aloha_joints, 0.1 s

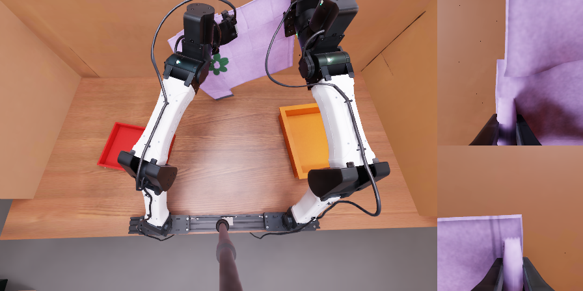R joints 8 111 122 -12 6 -23, 583 -193 494, 100 2 -1, 2 -92 39, 11. L joints -23 122 134 -27 -20 65, 582 62 423, 97 -4 -24, -24 -33 -91, 11. Camera 63 32 796, 33 -1 -94, -2 -100 0
[-0.406, 2.133, 2.347, -0.478, -0.357, 1.130, 0.13, 0.140, 1.939, 2.128, -0.204, 0.107, -0.401, 0.13]

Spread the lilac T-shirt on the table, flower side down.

[-0.418, 2.063, 2.340, -0.644, -0.303, 1.112, 0.00, 0.138, 1.766, 1.848, -0.085, 0.113, -0.351, 0.00]
